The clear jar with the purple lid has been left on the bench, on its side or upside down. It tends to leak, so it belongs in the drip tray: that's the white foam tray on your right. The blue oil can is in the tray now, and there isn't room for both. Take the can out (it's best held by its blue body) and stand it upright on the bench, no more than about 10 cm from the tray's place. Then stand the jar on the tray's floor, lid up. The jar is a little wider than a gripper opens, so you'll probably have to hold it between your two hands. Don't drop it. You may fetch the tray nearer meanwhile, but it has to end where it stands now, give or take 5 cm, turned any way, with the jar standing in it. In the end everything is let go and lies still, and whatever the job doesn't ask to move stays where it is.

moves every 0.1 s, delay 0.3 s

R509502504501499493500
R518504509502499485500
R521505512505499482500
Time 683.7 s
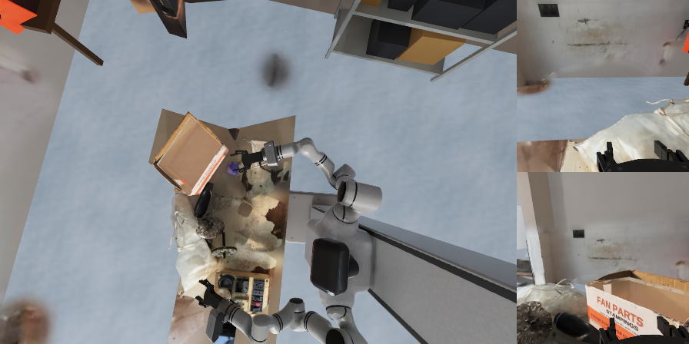C587 R472736273405527481481501598064e588727257 L435738134420558515520501598065e540724118

R521505512505499483500e506481541
R521504511505499483500e502479541
R522505511505499482500
R520504510505499483500
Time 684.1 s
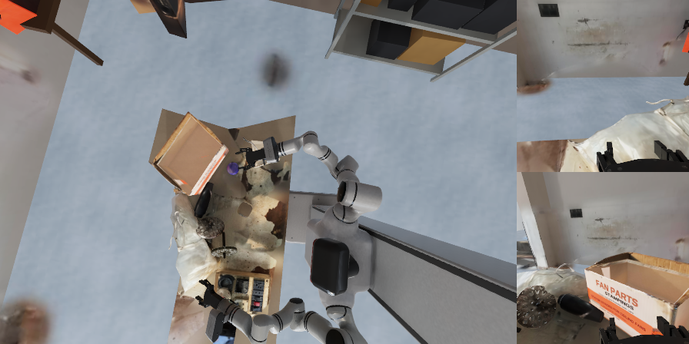C587 R479738276414548481481505598064e589723268 L435738134420558515520501598065e540724118

R519503509505499483500
R519504508505500482500
R519504508505500483500
R518504509505500483500
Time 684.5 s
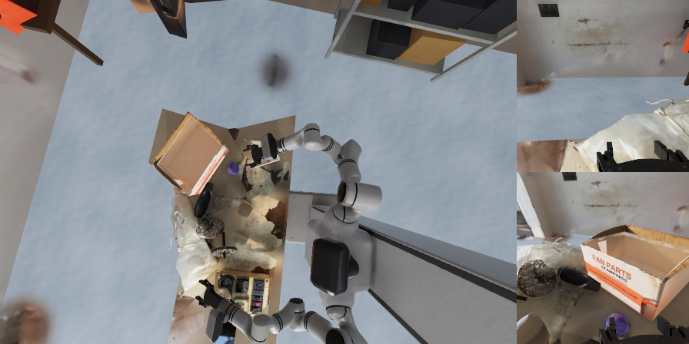C587 R488740279430569484483505598064e587714283 L435738134420558515520501598065e540724118

R518505508504500482500
R517506508504500483500
R516507508504500483500
R515508508504501483500
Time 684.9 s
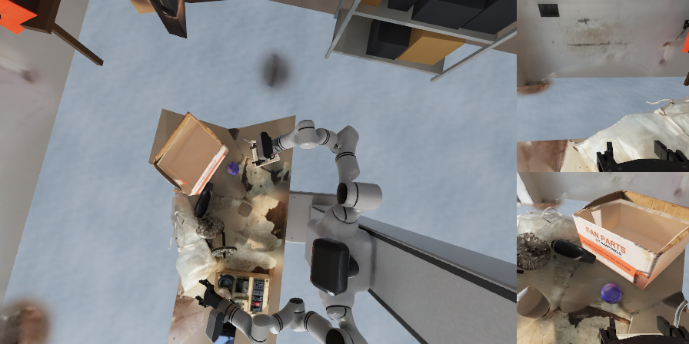C587 R496743282450586489485504599064e579704293 L435738134420558515520501598065e540724118

R514508508504501483500
R512509508504501484500
R509507507503501487500
R507506506502501490500e487485504
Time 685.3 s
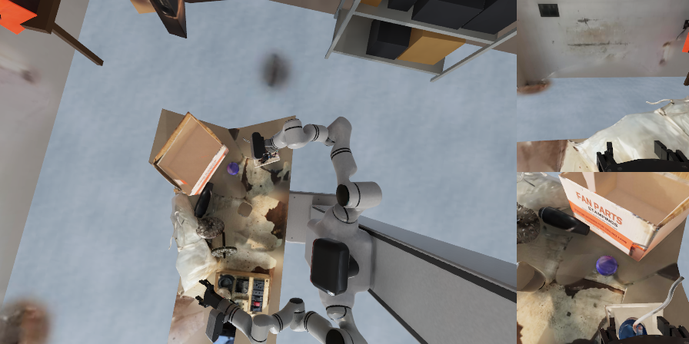C587 R503747285473596494487503599064e569696297 L435738134420558515520501598065e540724118

R504503504502501495500e496487505
R502502503502501496500
R504504502501500494500
R505504503501500494500
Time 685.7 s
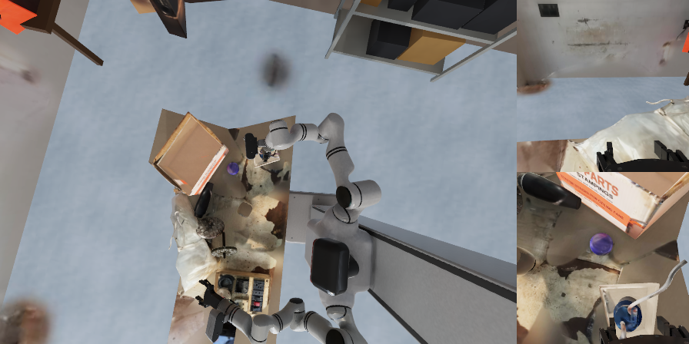C587 R506749288487599497489501599064e562691298 L435738134420558515520501598065e540724118

R505504503502501494500
R505505503502501493500e491488502
R503503502501500495500e495487503
R499499502
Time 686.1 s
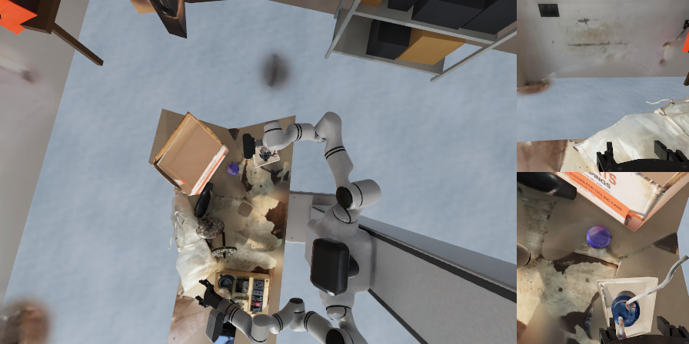C587 R508751289496600499490500600064e559689299 L435738134420558515520501598065e540724118

hold
hold
hold
R500510497505500501500
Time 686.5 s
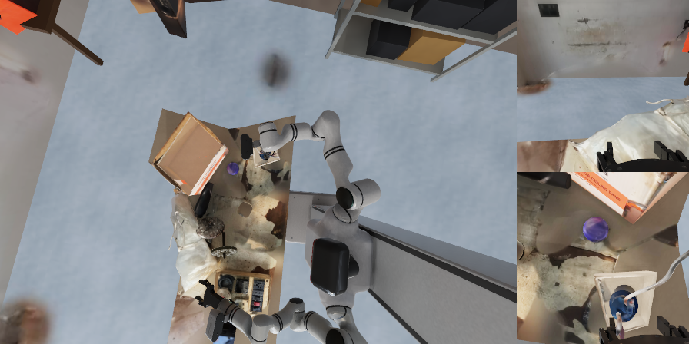C587 R509752289500600501490500600064e557687299 L435738134420558515520501598065e540724118

R500520493510500501500
R501524490510499501500
R500522492508499501500
R499513495505499501500
R499510498
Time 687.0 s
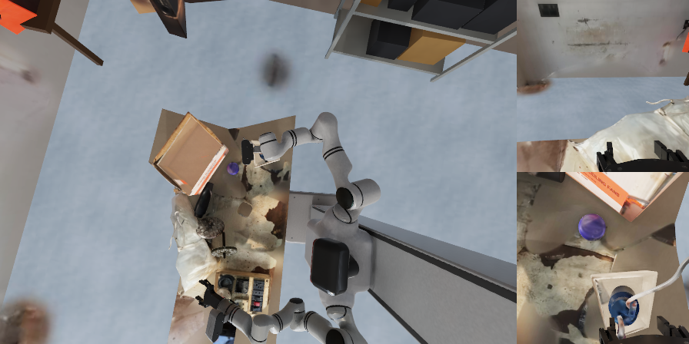C587 R509758288499599512491488599064e556690297 L435738134420558515520501598065e540724118

R499511500
R501508500e502500501
R500508501e501499501
R500508502
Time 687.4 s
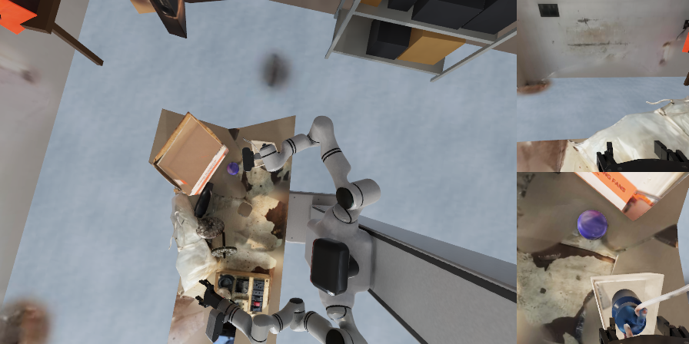C587 R509763287498599516490484598064e556693296 L435738134420558515520501598065e540724118

R501508502
R501505500
R500505500
R500507501
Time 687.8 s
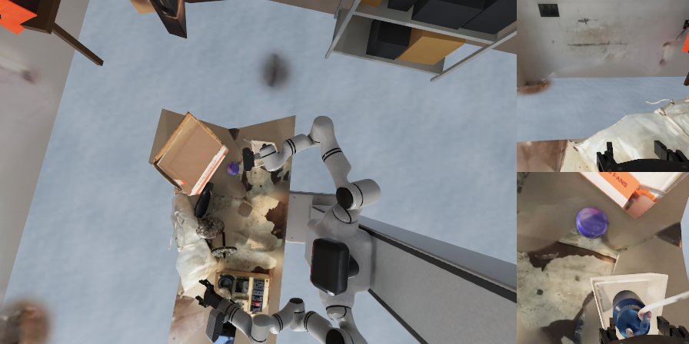C587 R509766287498599516490484598064e557693296 L435738134420558515520501598065e540724118

R500508501
R500507501
R500504500500501500460
R501502500500501500460
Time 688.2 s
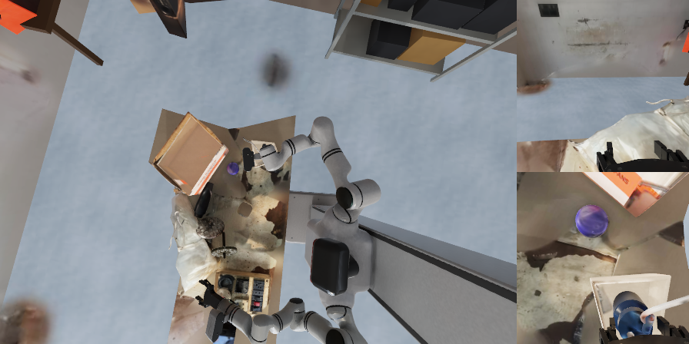C587 R509769287498599516490484598064e557694295 L435738134420558515520501598065e540724118

R501501500500500500460
R501500500500500500460
R501500500500500500460
R501501500500500499460
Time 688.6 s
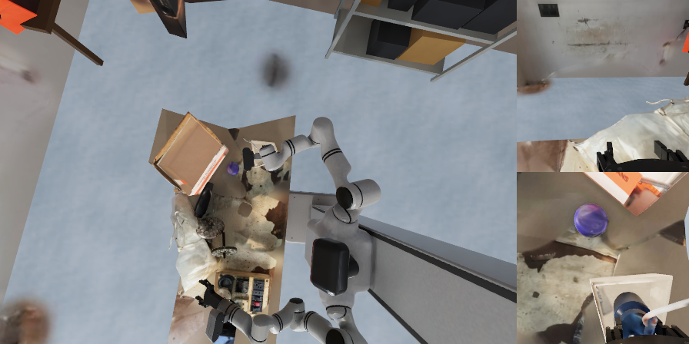C587 R508769287498599516491484598048e557695295 L435738134420558515520501598065e540724118

hold
hold
hold
hold
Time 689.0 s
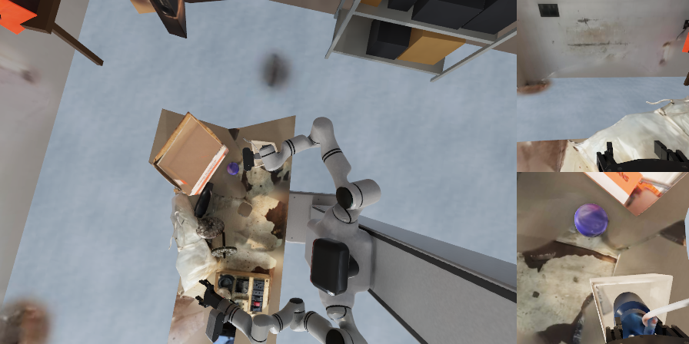C587 R508769287498599516491484598048e557695295 L435738134420558515520501598065e540724118

R501481500
R501462500
R497454505
R499458509
R501474521
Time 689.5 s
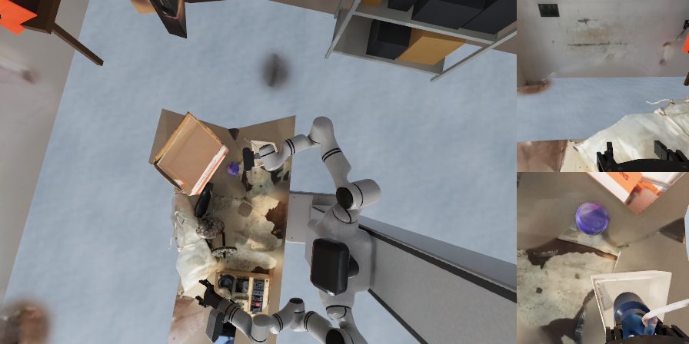C587 R509763287500599515491485598048e556692296 L435738134420558515520501598065e540724118

R502488532
R503495528e514486509
R502496527e514487508
R502498532
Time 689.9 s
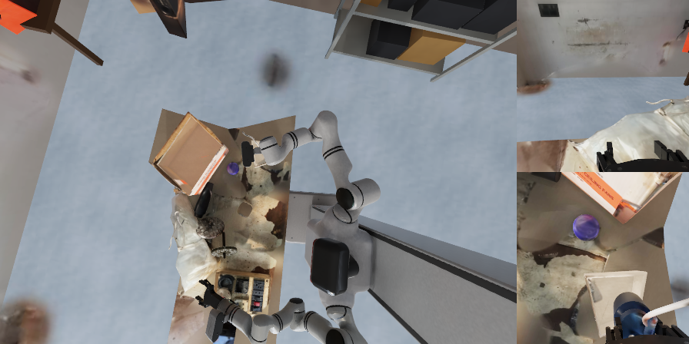C587 R510752294500599516489484598048e557684299 L435738134420558515520501598065e540724118

R503498532
R501505529
R500511529
R501521519
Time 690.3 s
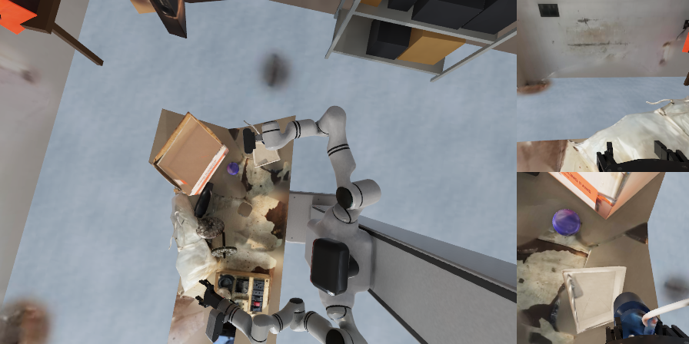C587 R511751306500599516490484598048e562681302 L435738134420558515520501598065e540724118

R500526505
R499525498
R499514500
R499511501
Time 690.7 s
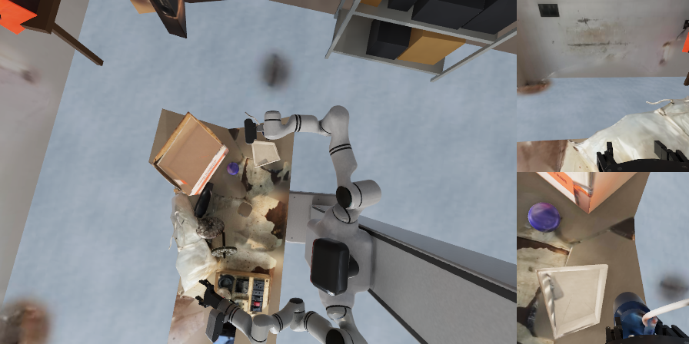C587 R512759313500599516490484598048e564683302 L435738134420558515520501598065e540724118

R498511501
R499512500
R498509500
R499507501
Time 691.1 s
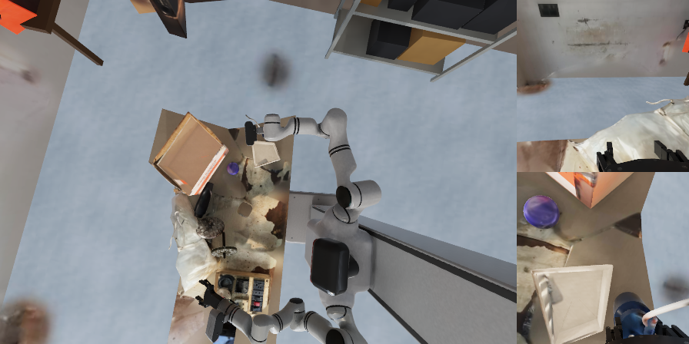C587 R512765313500599516490484598048e564686301 L435738134420558515520501598065e540724118

R499504501
R499505501
R498506501
R498507501
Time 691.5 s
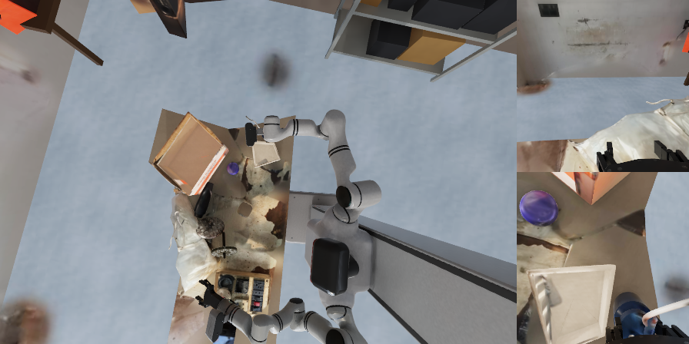C587 R512769313500599516490484598048e564688300 L435738134420558515520501598065e540724118

R498504500
hold
hold
hold
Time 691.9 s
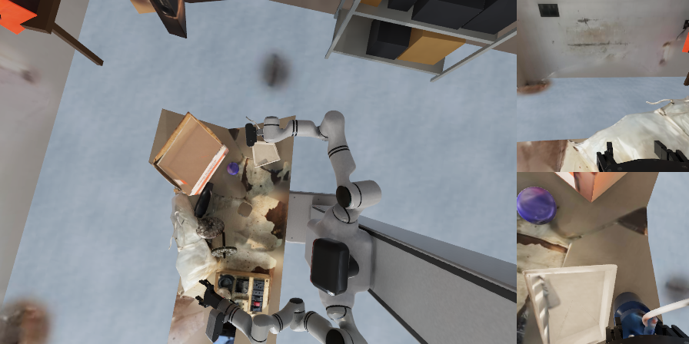C587 R512771313499599516490484598048e565689300 L435738134420558515520501598065e541724118

hold
R499500500500500501517 L504501508498504503486
R499500500500500501517 L508502516496508506486
R499497500500500501514 L510504519495509506481e521506487
R498492499 L510504518495509506488e521504481
R499482498 L510504515494509507487
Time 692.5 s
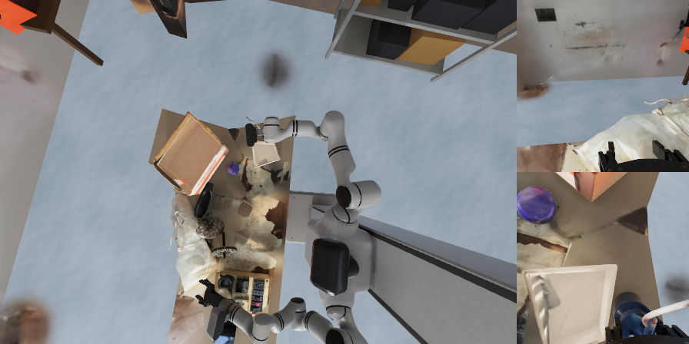C587 R512771313499599516490484598060e565689300 L437738137418555518525506597053e544725117

R499474497 L510504515495509507492
R498469495 L511504518496509506500e518500483
R498468493 L511503519495508506500e516498479
R496480487501493506483 L511503516493508507500
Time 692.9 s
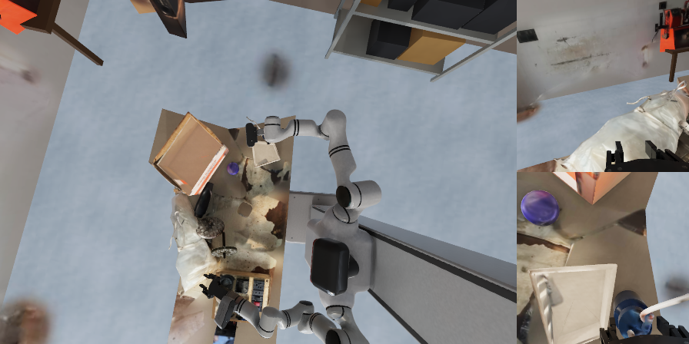C587 R512765312499599516491484598063e565687301 L441739145416549525538517591036e552727113

R494491482502487510483 L511503516494508507500
R497499479502486510478 L511504517494508507500
R495500480503486511486 L511504518494508507500e512498489
R494502479503486512492 L511505518494508507500e511497489
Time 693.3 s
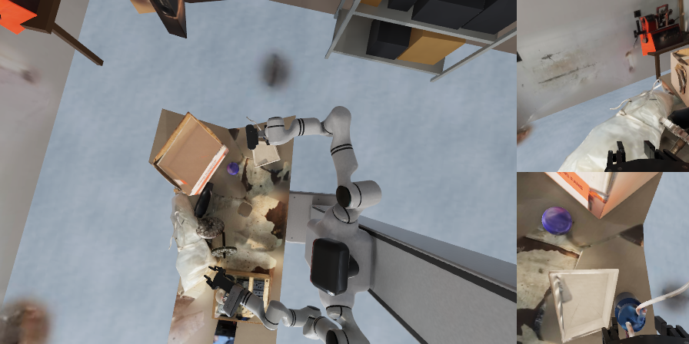C587 R510757306490598516482482597049e569684302 L445740154416543533547528584035e558727108

R493503478502486512500 L511505517493508508500
R492504478502486511500 L511506517493508507500
R492505478502486511500 L511507517493508507500
R491506478502486511500 L511508517493508507500
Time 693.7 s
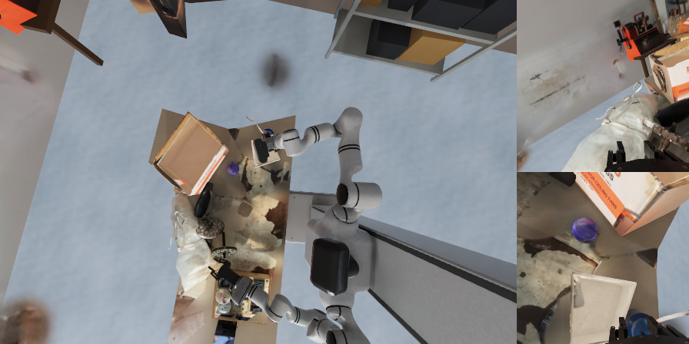C587 R508758298471594516466474590035e580688301 L450742162416537540553541574035e563727105

R491506478502486511500 L512508518493507507500
R490506477503487512500 L512508517493507508500e512502506
R490506477503487512500e527520481 L512509518494507508500
R489506476503487512500 L512510517495507506500
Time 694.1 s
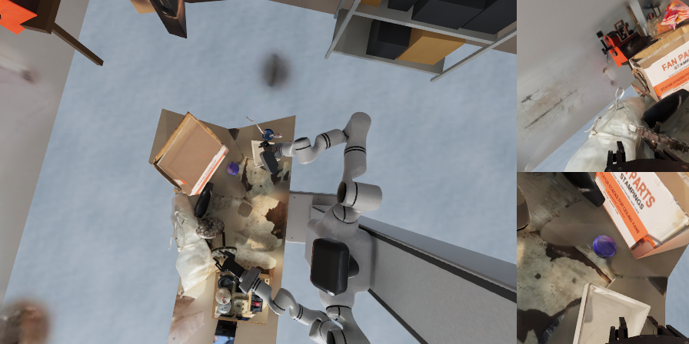C587 R504760289453588511452464580035e591693297 L455744170417532546556554563035e567726104

R489506476502488512500 L512510516493507507500
R489506475502487512500 L511512514492507508500e506501503
R489507477503488512500 L512513515493507508500
R490507476504488512500 L512513516495507506500
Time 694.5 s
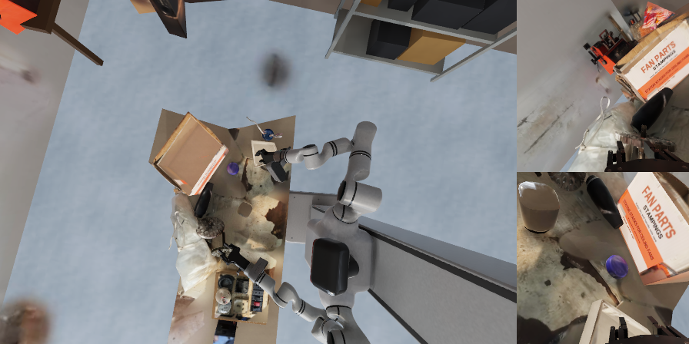C587 R499763279437578504444451567035e601700290 L460748177419528552555566551035e570727105

R489506475504488513500 L511513515493507507500
R489506475504489513500 L511514513492507508500
R490506475504489513500 L511515514493507508500
R490506473505488513500 L511516513493507508500
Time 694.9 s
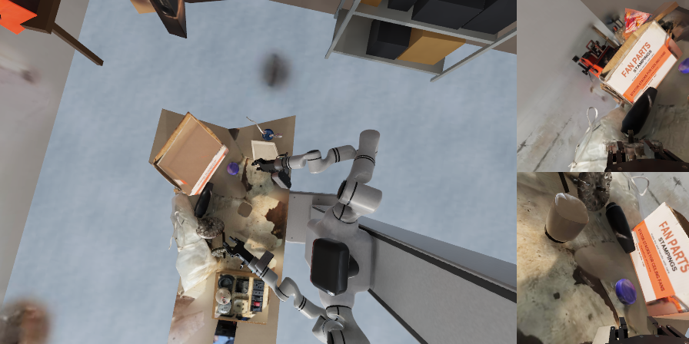C587 R495766268425566495442437551035e607703284 L465754184422525558552577537035e571727105

R490506473505489513500 L511516513493507508500
R490505472505489513500 L511515514493508508500
R490505471505488514500 L510515514493508508500
R490505471505488514500 L510516513492507508500
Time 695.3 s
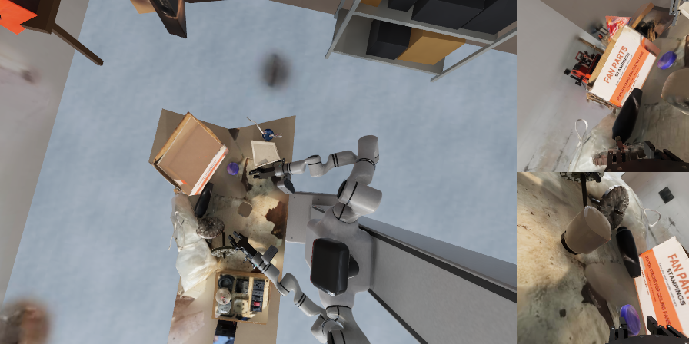C587 R492770257416552486447424536035e608707279 L469761189425523563546586524035e570727105

R490505470506489513500 L510517513492507508500e484499498
R491503471505490513500 L509515513494507508500e480498496
R493502475504492511500e480509501 L505513507497505504500
R494501481503493509500e480506505 L505511507496504504500
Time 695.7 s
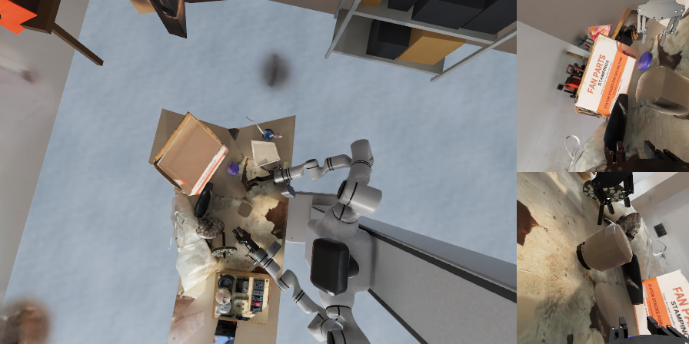C587 R488774246411538475457412520035e604712277 L474768195430522568536593507035e566727106

R495498493499497504500 L503505505498502503500
R497500492502497504500 L503504505498502502500
R497500489502497505500 L503505505498503503500
R497501489501497504500 L503506505498503503500e490499500
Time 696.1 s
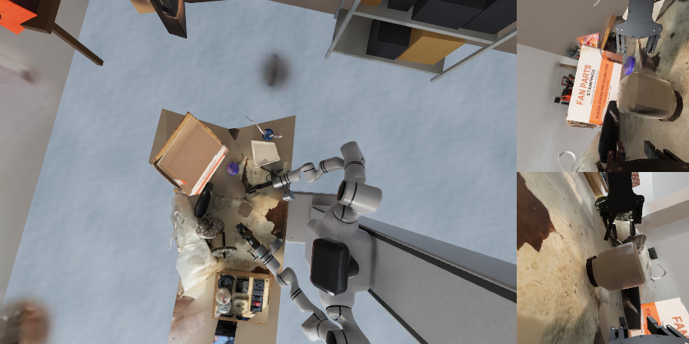C587 R486775238410529468466407512035e598716276 L476773197433521571531595501035e561727106

R497499491501497504500e488502504 L503504504498502502500
R497499492501497504500e488501505 L502503503499502502500
R496499495501498503500 L502505502498502502500
R497499495502498503500 L502504503498502502500
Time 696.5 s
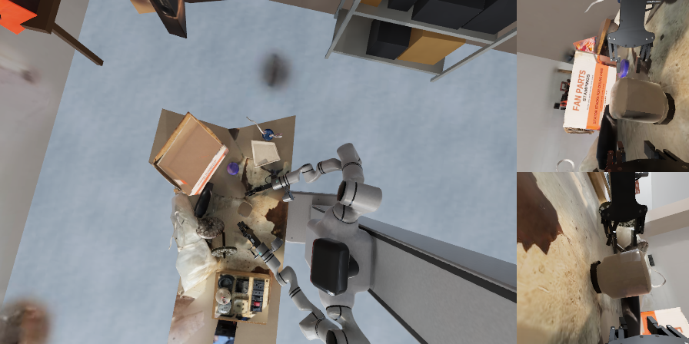C587 R486776233410525464471405508035e595718275 L477774199434521572528596497035e560727106

R498499494501498503500 L502502504
R499499497 L502502502
R499498498 L501500502
R499498499
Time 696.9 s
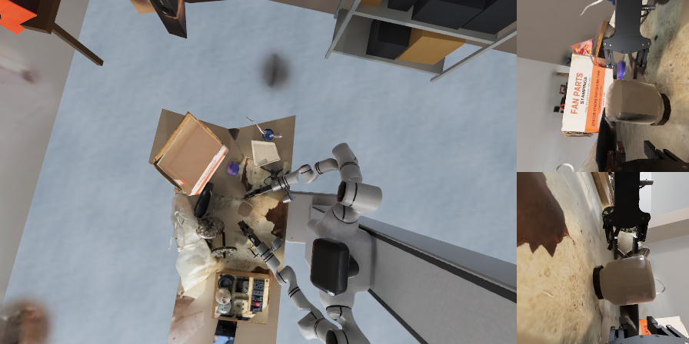C587 R485777232410522462474404505035e592719275 L477776199435521573526596495035e558727107

R499498500
R499498500
R499498500
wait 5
R500499497 L502500504
R500500494 L503500508
R501501494 L503500508
R501501496 L501500504
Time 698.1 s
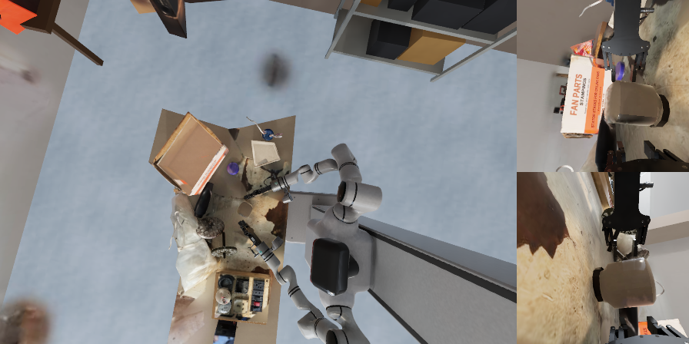C587 R485776231410521462475403505035e592719275 L478776200436521574525597494035e558727108

R500501496 L501500503
R500501495 L502500504
R500501495 L502500506
R501501495e498500500 L501499506
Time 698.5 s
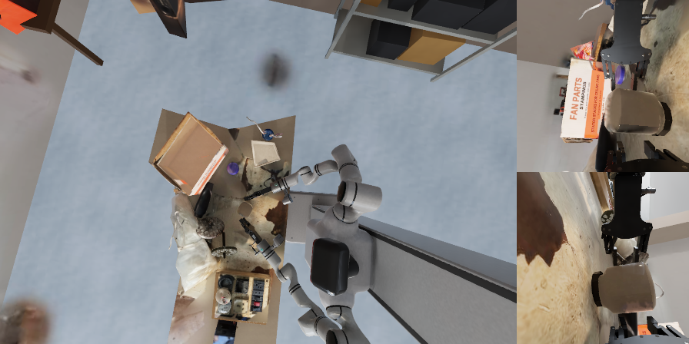C587 R485776229410521462475403505035e592720274 L479776203436521574525597494035e559728109

R501501497 L501500503
hold
Le496499497
Le496499497
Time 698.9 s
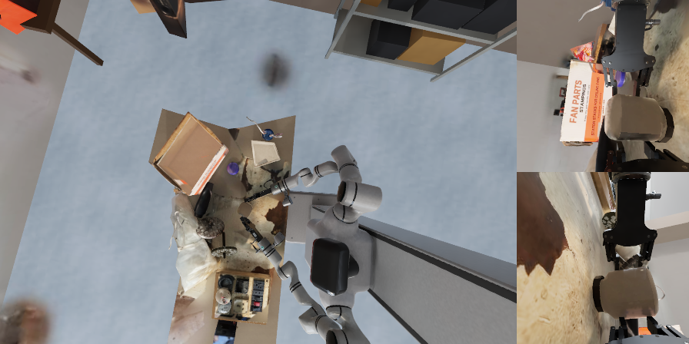C587 R485776227410521462475403505035e592720273 L480776206436521574525597495035e560728111

L499500498
L499500498
hold
hold
